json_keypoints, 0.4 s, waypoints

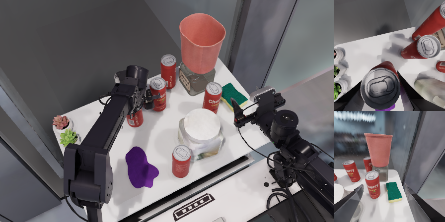R 244 -304 186, 99 -7 -14, -6 -100 6, 87. L 408 22 149, 47 -10 -88, -22 -98 0, 57. Camera -153 191 1035, 47 -25 -85, -47 -88 0
{"right": {"points": [125.4, -296.1, 202.0, 247.2, -250.6, 182.6, 240.9, -357.5, 189.0]}, "left": {"points": [351.5, 33.9, 254.3, 399.8, -16.0, 149.0, 416.6, 59.6, 149.4]}}

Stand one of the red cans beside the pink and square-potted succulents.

{"left": {"points": [436.1, 171.6, 255.8, 493.1, 140.6, 153.2, 501.1, 175.7, 153.4]}}
